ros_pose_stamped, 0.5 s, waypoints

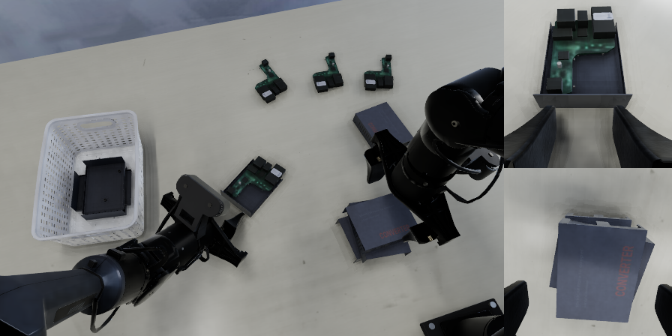R 211 -231 119, -1 1 -100, -99 -12 1, 92. L 300 4 21, 47 -64 -61, -81 -59 0, 40. Camera 66 21 620, 45 -12 -88, -25 -97 0
right_pose: {position: {x: 0.2108, y: -0.2315, z: 0.1187}, orientation: {x: -0.747, y: 0.664, z: 0.009, w: 0.000}}
right_gripper: {position: 0.0919}
left_pose: {position: {x: 0.3001, y: 0.0036, z: 0.0209}, orientation: {x: 0.799, y: -0.406, z: 0.395, w: 0.200}}
left_gripper: {position: 0.0401}

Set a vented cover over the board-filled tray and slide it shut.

right_pose: {position: {x: 0.2085, y: -0.2374, z: 0.0985}, orientation: {x: -0.724, y: 0.690, z: 0.003, w: -0.005}}
right_gripper: {position: 0.0927}
left_pose: {position: {x: 0.3006, y: 0.0038, z: 0.0204}, orientation: {x: 0.800, y: -0.403, z: 0.395, w: 0.201}}
left_gripper: {position: 0.0399}
